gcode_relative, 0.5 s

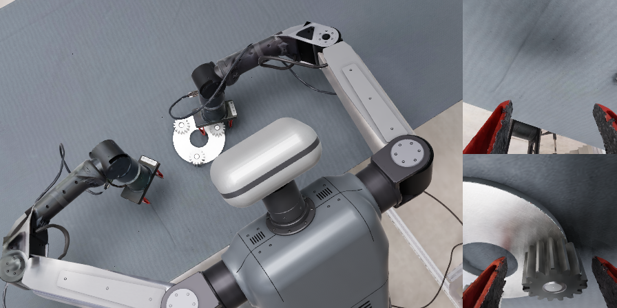R 349 -25 27, -24 8 -97, -30 -95 -1, 63. L 288 195 114, -25 -16 -96, 53 -85 1, 63. Camera 15 145 1600, 16 -10 -98, -54 -84 0

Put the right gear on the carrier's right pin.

T1 G91 G1 X-5.2 Y-8.2 Z67.8 A0.1 B-0.1 C0.1 S63.9
T2 G91 G1 X0.0 Y0.0 Z0.0 A0.0 B0.0 C0.0 S64.1
